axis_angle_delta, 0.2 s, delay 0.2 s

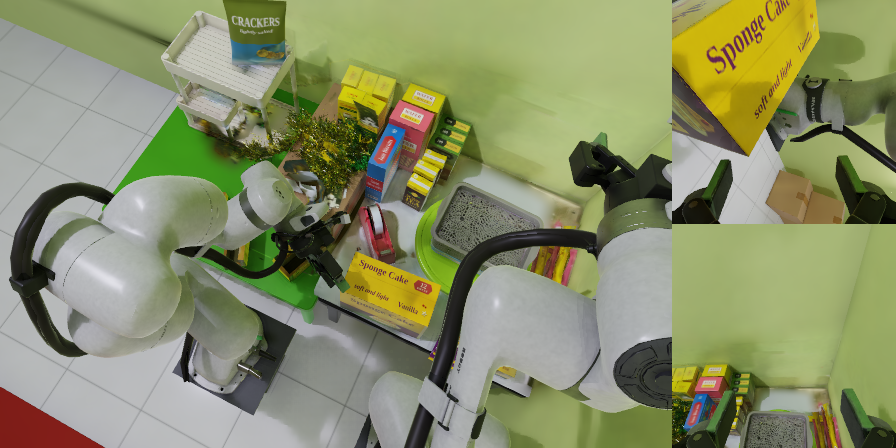R 370 -290 741, 91 0 -42, -1 -100 0, 91. L 185 30 187, -37 -80 -47, -19 -43 88, 91. Camera -68 -78 1239, 35 17 -92, 43 -90 0

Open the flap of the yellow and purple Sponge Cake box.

right position: 0.0 0.0 0.0
left position: 0.0 -0.4 -0.1; rotation: -0.23 -0.96 0.13 0.4
